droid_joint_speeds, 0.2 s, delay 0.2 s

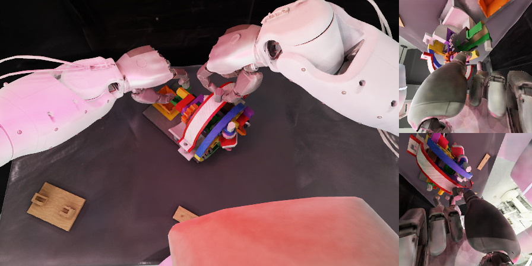R joints 91 -29 13 87 -107 44 14, 464 25 291, -9 10 -99, -72 -69 -1, 17, tips -44 -81 196, -43 -106 196, -25 -78 97, -5 -81 91, 14 -87 81. L joints 114 -41 -51 83 -83 -29 23, 528 123 207, 19 -38 -90, 70 -59 40, 27, tips -46 76 196, -45 111 195, -27 76 99, -5 79 94, 13 84 84. Camera 175 75 803, 37 -1 -93, -3 -100 0

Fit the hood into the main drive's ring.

[0.05, 0.00, -0.06, 0.00, 0.05, -0.04, -0.02, 1.00, 0.000, 0.000, 0.000, 0.000, 0.000, 0.000, 0.000, 0.000, 0.000, 0.000, 0.000, 0.000, 0.000, 0.000, 0.000, 0.00, 0.00, 0.00, 0.00, 0.00, 0.00, 0.00, 0.69, 0.000, 0.000, 0.000, 0.000, 0.000, 0.000, 0.000, 0.000, 0.000, 0.000, 0.000, 0.000, 0.000, 0.000, 0.000]
